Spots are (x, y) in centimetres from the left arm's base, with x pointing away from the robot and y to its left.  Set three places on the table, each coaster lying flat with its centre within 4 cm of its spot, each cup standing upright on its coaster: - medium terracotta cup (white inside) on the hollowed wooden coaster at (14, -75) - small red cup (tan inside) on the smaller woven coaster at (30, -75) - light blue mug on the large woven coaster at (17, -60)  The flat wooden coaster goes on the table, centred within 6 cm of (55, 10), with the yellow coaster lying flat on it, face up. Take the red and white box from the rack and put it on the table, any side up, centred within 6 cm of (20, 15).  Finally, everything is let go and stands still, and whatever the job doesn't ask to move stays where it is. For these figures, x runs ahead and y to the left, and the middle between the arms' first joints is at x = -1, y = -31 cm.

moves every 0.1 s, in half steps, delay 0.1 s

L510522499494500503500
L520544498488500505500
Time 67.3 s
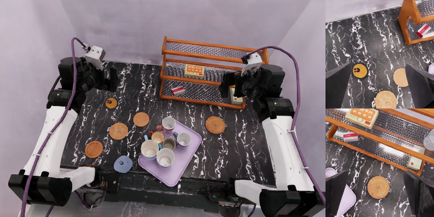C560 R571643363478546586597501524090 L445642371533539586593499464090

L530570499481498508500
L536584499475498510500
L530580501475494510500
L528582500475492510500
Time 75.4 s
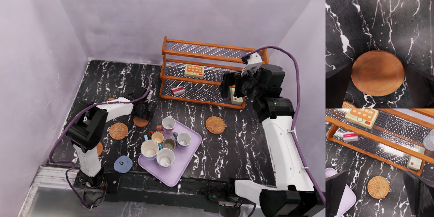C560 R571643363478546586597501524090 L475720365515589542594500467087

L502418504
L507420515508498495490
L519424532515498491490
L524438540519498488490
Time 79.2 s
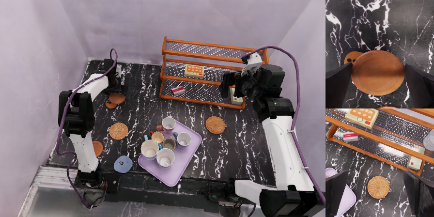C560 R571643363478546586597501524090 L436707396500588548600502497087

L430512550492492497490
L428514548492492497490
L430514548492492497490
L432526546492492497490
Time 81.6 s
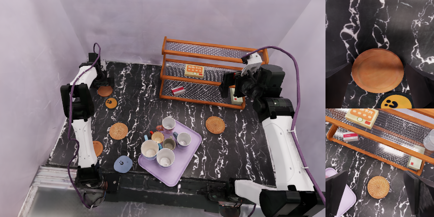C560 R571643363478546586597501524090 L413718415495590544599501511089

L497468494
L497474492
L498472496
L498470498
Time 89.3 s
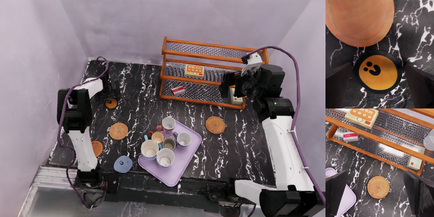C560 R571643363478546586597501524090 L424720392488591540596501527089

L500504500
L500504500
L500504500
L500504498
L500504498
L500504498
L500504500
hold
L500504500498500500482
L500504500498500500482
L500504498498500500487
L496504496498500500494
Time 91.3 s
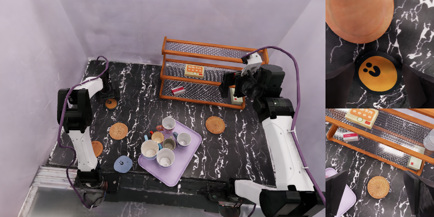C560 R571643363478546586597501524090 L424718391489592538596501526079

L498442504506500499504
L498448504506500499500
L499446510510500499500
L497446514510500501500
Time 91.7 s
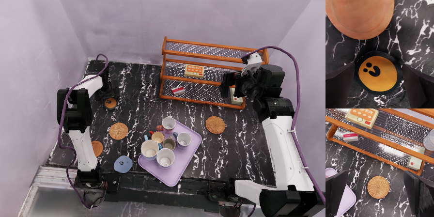C560 R571643363478546586597501524090 L424717390488593535596502526079

L499448516512500501500
L499454514510500501500
L499470508508500499500
L498492502
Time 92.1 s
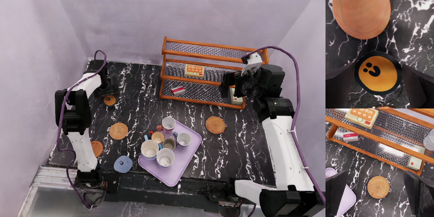C560 R571643363478546586597501524090 L424710392488591539596501526079

L500508496
L502514496
L504514496
L502514496
L502514496
L502514496
L502514496
L502512496
L502512496
L502512496
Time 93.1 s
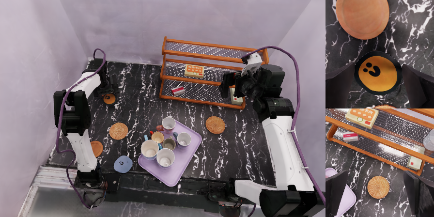C560 R571643363478546586597501524090 L424709393488591541596501526079

L502510498
L500508500
L500504502
L500504502
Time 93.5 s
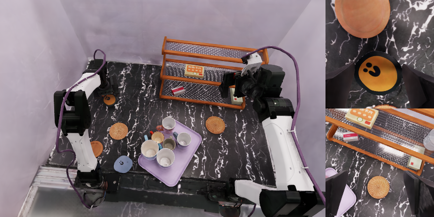C560 R571643363478546586597501524090 L424710392488591540596501526079

hold
hold
hold
hold
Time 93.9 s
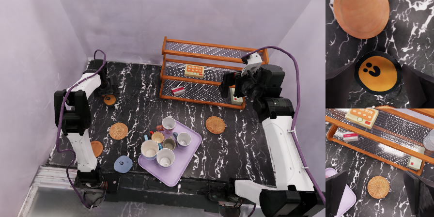C560 R571643363478546586597501524090 L425710392489591540596500526079

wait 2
L493498515500502500500
L486496527500506502500
L476492550502510502500
L466480569506514501500
L455470582508516501500
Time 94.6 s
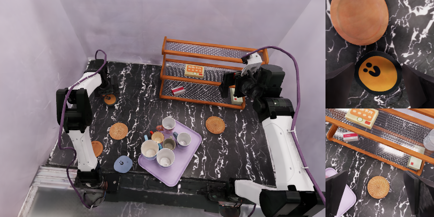C560 R571643363478546586597501524090 L424712396490591540597501524079

L453468582508518501500
L463474561504516502500
L467488555502518502500
L469496555500520502500
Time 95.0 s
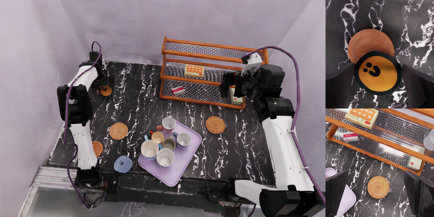C560 R571643363478546586597501524090 L416711409492589545598500518079

L476520546500516502500
L480540528500512500500
L490534503498506500500
L496520504
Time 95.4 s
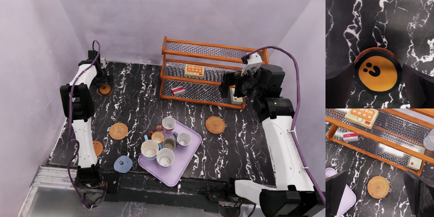C560 R571643363478546586597501524090 L413716415494589544599501512079

L497510508
L497508508
L497508506
L496508504
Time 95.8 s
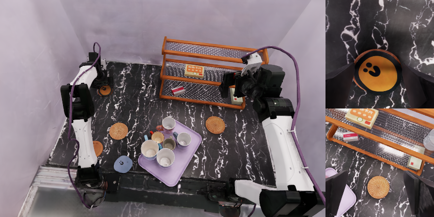C560 R571643363478546586597501524090 L413718415494589545599501512079

L496508502
L496508500
L496508498
L496508498500502500514
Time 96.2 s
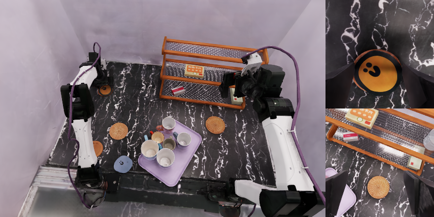C560 R571643363478546586597501524090 L413718416494589546599501511079

L498508498498502500512
L498506498498502500510
L500504496
L500496496
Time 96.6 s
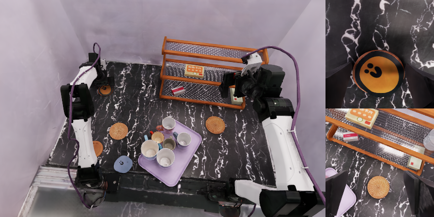C560 R571643363478546586597501524090 L413719416494589546599501511089

L500488498
L500460498
L500432498
L500432500
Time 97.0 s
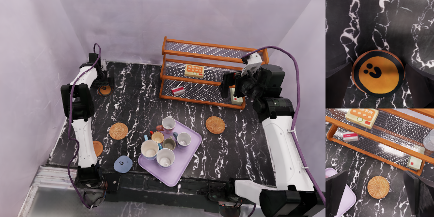C560 R571643363478546586597501524090 L413719415495589545599501510089

L499438506
L500456502
L500464500
L500462504
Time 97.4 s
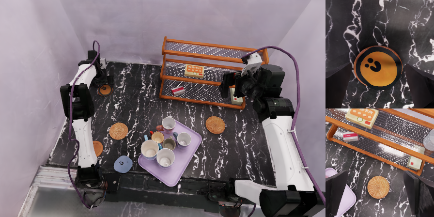C560 R571643363478546586597501524090 L413716415495590543599501510089

L499464508506500499500
L499468508506500499500
L499476506
L498480504
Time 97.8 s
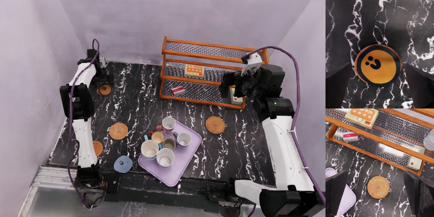C560 R571643363478546586597501524090 L413714415495590544599501510089

L498484504
L498486504
L498486504
L498490504
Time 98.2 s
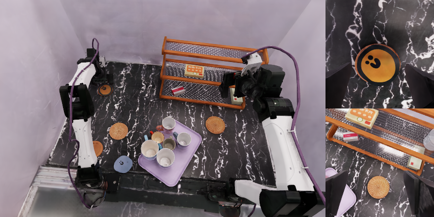C560 R571643363478546586597501524090 L413712415495590544599500510089

L498496502
hold
L500504500
L500504500
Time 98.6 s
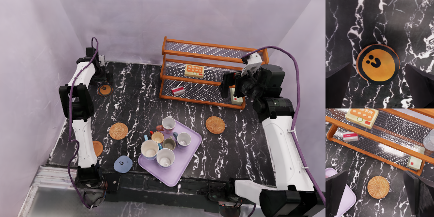C560 R571643363478546586597501524090 L413711416495589545599500510089

L500504500
L500504500
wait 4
L501482494
L501460486
L502456458
L502452432
L503462421
L503482419
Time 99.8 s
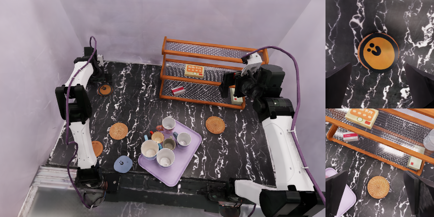C560 R571643363478546586597501524090 L413705409495590544599500510089

L502502426
L503524413
L501524440
L501516444502500502500
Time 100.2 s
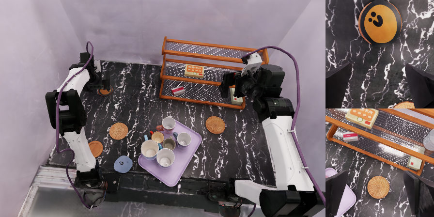C560 R571643363478546586597501524090 L414703395495590544599500511089

L501512444
L503520419
L501516438
L499514442
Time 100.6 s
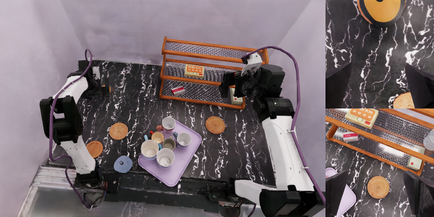C560 R571643363478546586597501524090 L414703384495590544599500511089

L501518438500500500500
L503530413
L502524432
L502520436
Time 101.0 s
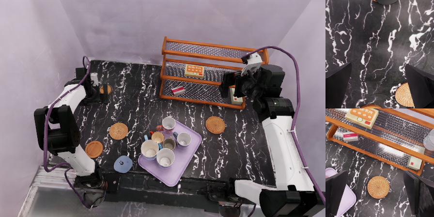C560 R571643363478546586597501524090 L414703373494589544599500512089

L502524432
L504532409
L504528429
L504522433
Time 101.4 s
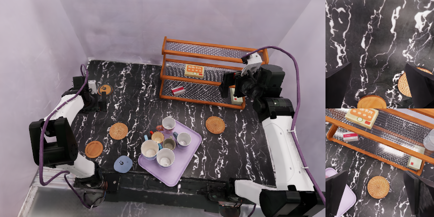C560 R571643363478546586597501524090 L414703362494589545599500512089

L504528429496502500500
L506538405492502499500
L504530425492502499500
L504528427492502499500
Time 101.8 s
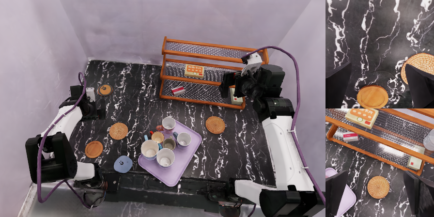C560 R571643363478546586597501524090 L414704352494588547599500513089

L507534419490502499500
L509544395486502497500
L509538413486502497500
L507536423486502497500
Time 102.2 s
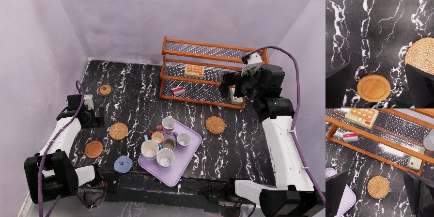C560 R571643363478546586597501524090 L414704342493587549599501513089

L510544429484502497500
L511552423482502496500
L510548427484502495500
L509540441486502497500
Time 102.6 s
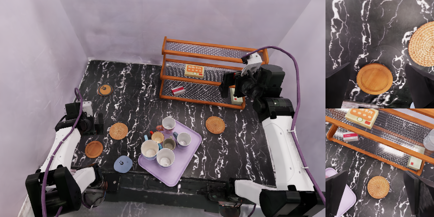C560 R571643363478546586597501524090 L415706334492587549599501513089

L508542449486504497500
L510546455484504495500
L509548459484504495500
L509548463484502495500
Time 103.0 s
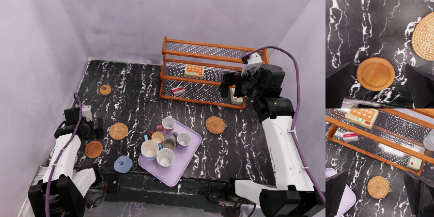C560 R571643363478546586597501524090 L414707330492587549599501513089

L509546465486502495500
L509542467488502497500
L508538473490502497500
L506532479490502497500
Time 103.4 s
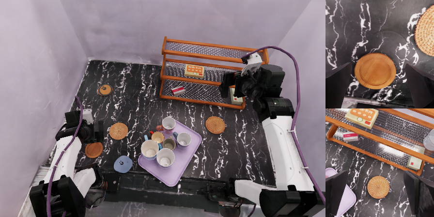C560 R571643363478546586597501524090 L415710327493588546599501513089

L505528484492502497500
L505526486492502497500
L505526486492502497500
L507526485492502497500
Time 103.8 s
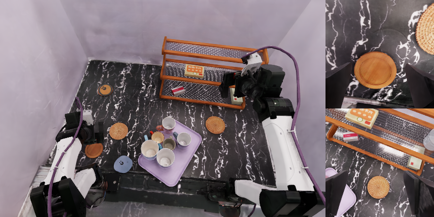C560 R571643363478546586597501524090 L415711326493588546599501513089

L505524488492502497500
L503516492494502499500
L502506498
hold
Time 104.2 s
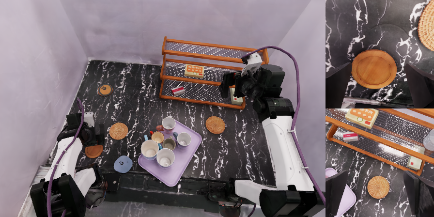C560 R571643363478546586597501524090 L416714324495590543599500512089

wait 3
L492506503
L484514505
L486520505
L490522503
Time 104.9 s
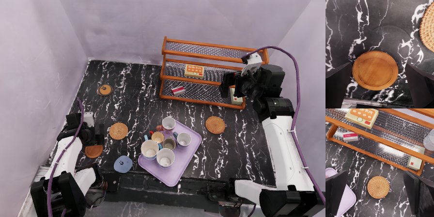C560 R571643363478546586597501524090 L414716325494590542599500513089

L496518504
L497516506
L498514502
L498516498
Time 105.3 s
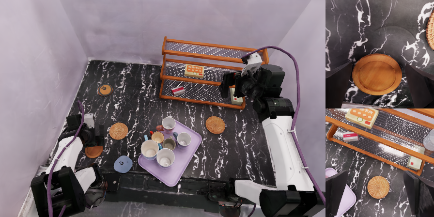C560 R571643363478546586597501524090 L414719325494590542599501512089

L500510496
L499506494
L499502490
L499502490
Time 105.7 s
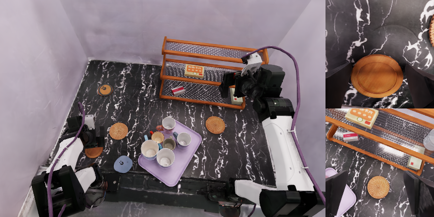C560 R571643363478546586597501524090 L414720324495590543599500512089

L501504484
L502504482
L502504482
L503504484
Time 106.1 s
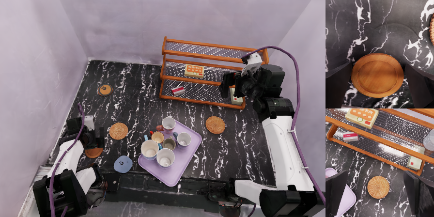C560 R571643363478546586597501524090 L414720323494589545599501512089

L503506486494500499500
L503506486494498499500
L503506486494498499500
L503506486494498499500
L503506486494498499500
L503506486494498499500
L503506486494498499500
L501504488494498499500
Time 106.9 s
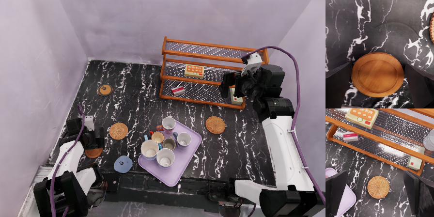C560 R571643363478546586597501524090 L414720323494589545599501512089

L501504490
L501504490
L501504492
L501504492
L501502494
L502502496
L502502496
L502502496
hold
L500500498500502500487
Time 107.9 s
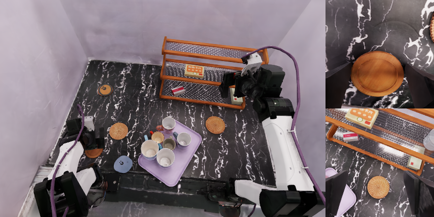C560 R571643363478546586597501524090 L414720323494589545599500512089

L502502496498502500487
L500502498498502500490
L500502498500500500492
L500500498500500500492
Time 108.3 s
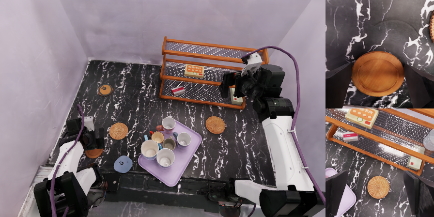C560 R571643363478546586597501524090 L414720322494589544599500512086

L498500500500500500492
L500488498
L500476498
L498444500
L499418506
L492420523510500503490
L487434539518500504490
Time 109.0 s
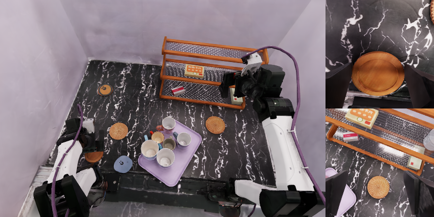C560 R571643363478546586597501524090 L416716317497593536599499512086

L489462537518500504490
L489472537518500504490
L486470545521500506490
L484470550523500506490
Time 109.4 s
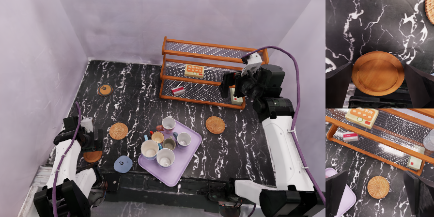C560 R571643363478546586597501524090 L416714315498594534599498512086

L484470550523500508490
L486472545521500506490
L489480535516500505490
L494488525510500503490
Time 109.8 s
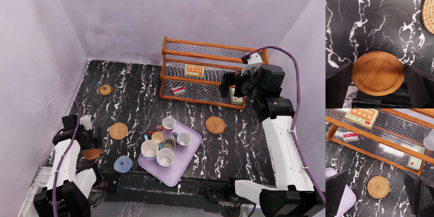C560 R571643363478546586597501524090 L415710320495591540599500512086

L497496512506500501490
L501500506
hold
L504502498
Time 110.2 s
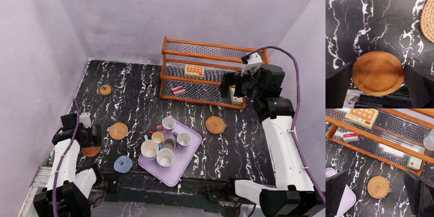C560 R571643363478546586597501524090 L414710322494590543599501512086

L502502496
L502502496
L502502496
L504502496
L504502496
L502502496
L502502496
L521502506
L542502518
L565500531
